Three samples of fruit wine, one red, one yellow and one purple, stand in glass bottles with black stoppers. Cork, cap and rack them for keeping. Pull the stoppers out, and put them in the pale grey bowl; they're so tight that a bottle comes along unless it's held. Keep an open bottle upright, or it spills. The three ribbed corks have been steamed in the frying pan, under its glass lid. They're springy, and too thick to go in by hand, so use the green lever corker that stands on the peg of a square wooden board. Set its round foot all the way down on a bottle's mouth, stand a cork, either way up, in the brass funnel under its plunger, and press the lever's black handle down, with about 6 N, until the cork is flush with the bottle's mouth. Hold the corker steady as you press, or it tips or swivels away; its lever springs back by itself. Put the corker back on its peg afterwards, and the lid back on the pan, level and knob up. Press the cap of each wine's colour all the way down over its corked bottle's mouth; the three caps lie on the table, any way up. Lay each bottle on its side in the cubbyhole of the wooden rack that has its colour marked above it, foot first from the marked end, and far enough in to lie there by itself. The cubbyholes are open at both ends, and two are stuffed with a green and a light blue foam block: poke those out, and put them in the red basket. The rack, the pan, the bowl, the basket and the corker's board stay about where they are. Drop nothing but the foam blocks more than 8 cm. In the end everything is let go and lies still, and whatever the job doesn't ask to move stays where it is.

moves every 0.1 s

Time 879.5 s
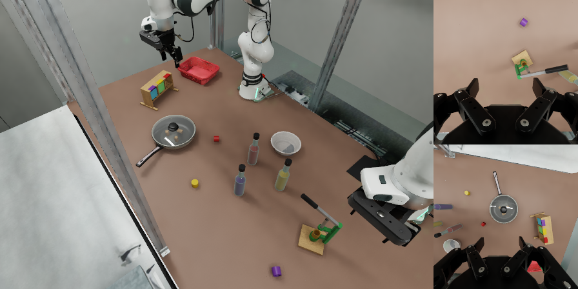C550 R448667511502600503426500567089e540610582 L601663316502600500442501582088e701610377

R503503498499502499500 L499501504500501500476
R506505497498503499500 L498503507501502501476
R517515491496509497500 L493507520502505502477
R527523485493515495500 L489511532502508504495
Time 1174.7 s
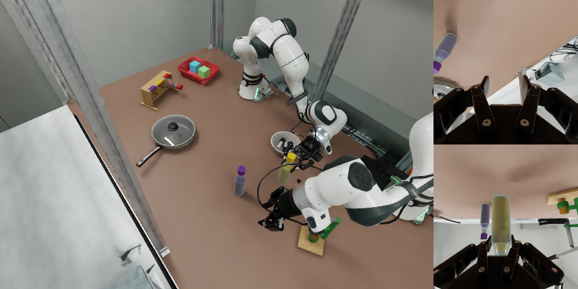C550 R579733412426535442562501422051e565643529 L539698341451586514472500404058e682618370

R503503498
R503503497
R502502497
R500501497
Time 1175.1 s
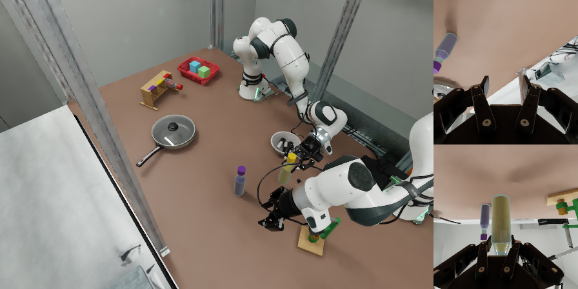C550 R579734412427535442562500422051e565644529 L539698341451586514472500404058e682618370

R500499497
R499499497
R500499498
hold
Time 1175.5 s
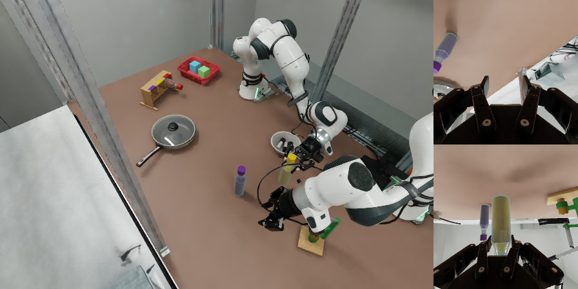C550 R579734412426535442562500421051e565644528 L539698341451586514472500404058e682618370

hold
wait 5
R498496501499500499490
R497494502497501497490
R491487508493505490490
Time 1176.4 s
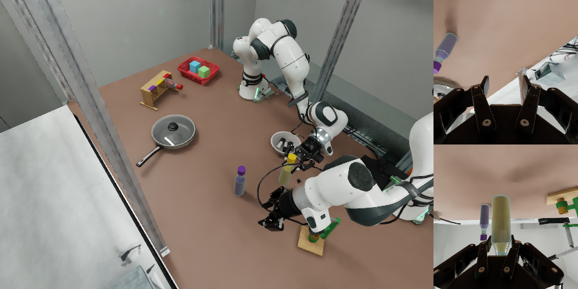C550 R579734412426535442561498421051e565644528 L539698341451586514472500404058e682618370

R486480514489509484490
R472473527484515474490
R461469539481519468490
R447470551478522463490
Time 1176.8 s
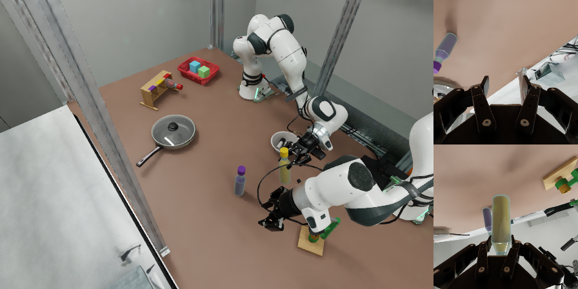C550 R573729415426543448544471415051e561638533 L539698341451586514472500404058e682618370

R437472560476525462490
R430477568475527464490
R428482573476529466490
R429487576477531468490
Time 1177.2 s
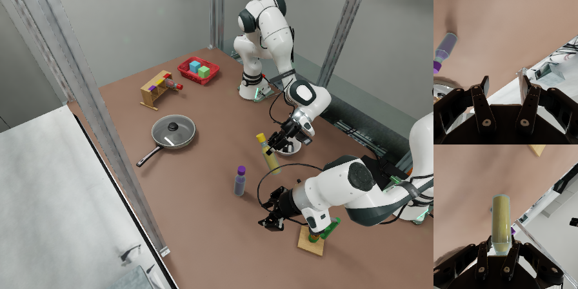C550 R553723428431558456502442419051e552623549 L539698341451586514472500404058e682618370

R431490577477532469490
R433492576478533472490
R434493575478535473490
R435494575479536475490
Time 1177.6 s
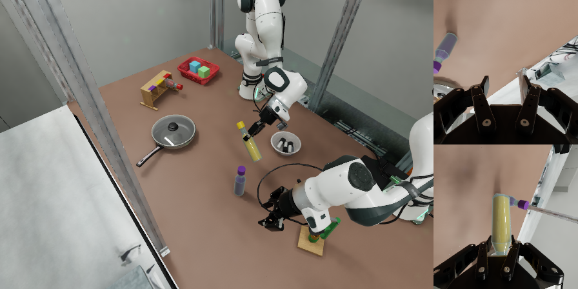C550 R533722446437570466459433438051e553613567 L539698341451586514472500404058e682618370

R436494574479537476490
R437494573479539478490
R438495573479540480490
R439496572480541481490
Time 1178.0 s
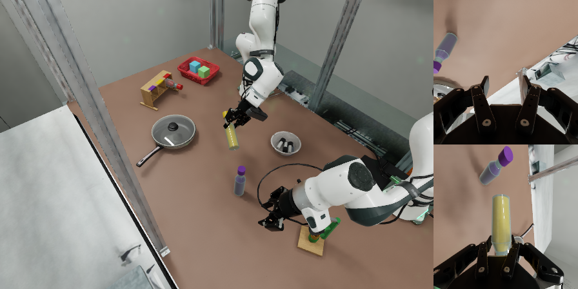C550 R513723466443579478426439472051e558609580 L539698341451586514472500404058e682618370

R441498571481541482490
R443499571481542483490
R444500570481543485490
R446502570482544487490
